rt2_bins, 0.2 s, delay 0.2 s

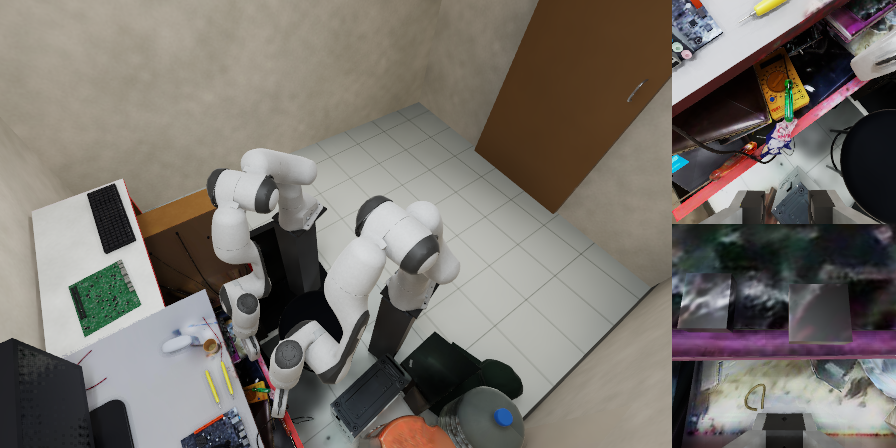R 526 -84 110, 25 -9 -96, -35 -94 0, 0. L 555 176 281, 15 -10 -98, -83 -56 -7, 24. Camera 624 441 1429, -46 -36 -81, -62 78 0

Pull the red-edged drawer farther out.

0 128 128 128 128 128 128 255 128 128 128 128 128 128 172
